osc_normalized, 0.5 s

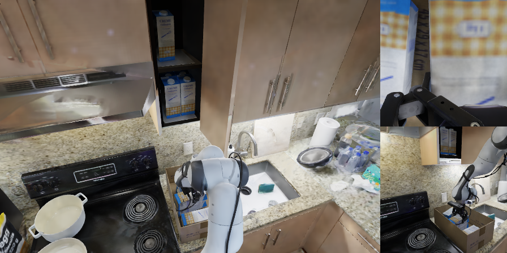R 582 4 54, -2 14 -99, 97 24 2, 86. Camera -253 157 1198, 81 -15 -57, -18 -98 -1

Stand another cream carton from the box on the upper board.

[-0.005, -0.002, -0.001, 0.010, 0.009, 0.001, -0.07]
